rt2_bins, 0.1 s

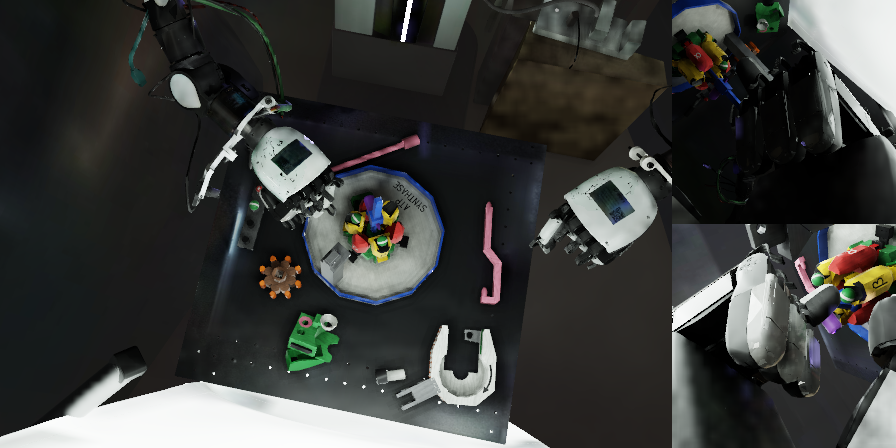R 445 -83 133, 8 38 -92, -50 -78 -37, 23, tips 19 96 72, 20 48 76, 16 74 8, 35 72 0, 52 73 -14. L 425 283 204, -14 -43 -89, 77 -61 17, 65, tips 32 -114 71, 29 -24 74, 20 -72 11, 36 -69 -3, 50 -67 -14. Camera 735 22 1182, -25 -5 -97, -22 98 0

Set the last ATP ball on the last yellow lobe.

0 126 113 115 111 129 136 177 128 128 128 128 128 128 128 128 128 128 128 128 128 128 128 128 128 128 128 128 128 67 128 128 128 128 128 128 128 128 128 128 128 128 128 128 128
